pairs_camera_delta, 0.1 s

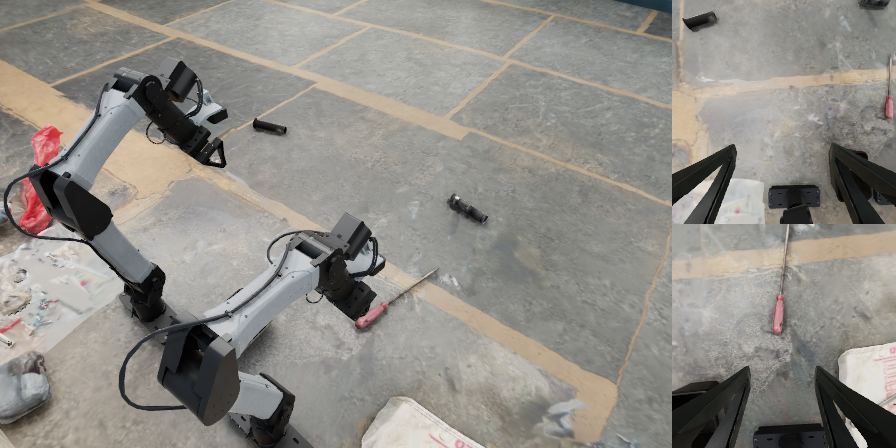R 32 157 921, 28 46 85, 72 49 -50, 67. L -299 -163 1044, 32 39 87, 75 46 -48, 98. Camera 937, 0 -70 -71

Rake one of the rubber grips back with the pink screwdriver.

R: position x=-2 y=+23 z=+52 rotation rx=+4.9 ry=+6.7 rz=+0.4 grip=-8
